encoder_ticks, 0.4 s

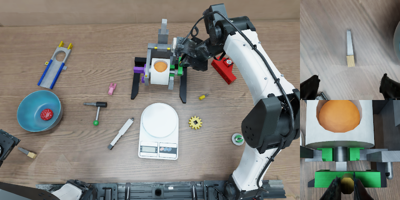R joints 11 119 108 -65 -28 -70, 434 -95 176, 12 50 -86, 99 -13 6, 13. L joints 60 82 59 -52 0 0, 146 505 133, 13 22 -97, 87 -50 0, 63. Camera 65 26 792, 35 0 -94, -3 -100 -1
2178,3400,3280,1307,1734,1252,13,2732,2986,2714,1460,2047,2046,63

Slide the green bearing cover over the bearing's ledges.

2179,3430,3266,1306,1719,1243,0,2732,2986,2714,1460,2047,2046,64
